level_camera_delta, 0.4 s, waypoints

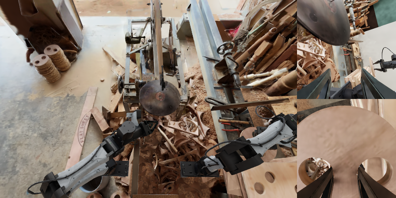R 560 787 190, 18 98 -7, -20 -4 -98, 40. L 28 762 282, 77 34 54, 48 -86 -15, 49. Camera 923, 1 87 49, 100 -1 0

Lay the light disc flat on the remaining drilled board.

R569502371503510498460 L397479522510504553501
